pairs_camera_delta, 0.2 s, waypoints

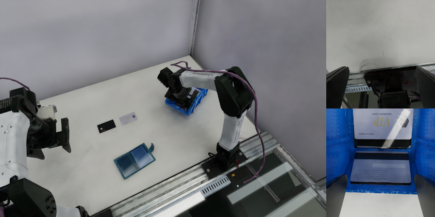R 86 -31 968, 28 15 95, 82 48 -31, 88. L -381 151 663, -4 48 87, 96 -22 16, 87. Camera 815, 0 -62 -79

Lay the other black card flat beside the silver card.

R: position x=+2 y=+2 z=-2 rotation rx=-0.6 ry=+0.4 rz=-0.4 grip=+1 | L: position x=+0 y=+0 z=+0 rotation rx=-0.6 ry=+0.0 rz=-0.2 grip=+1
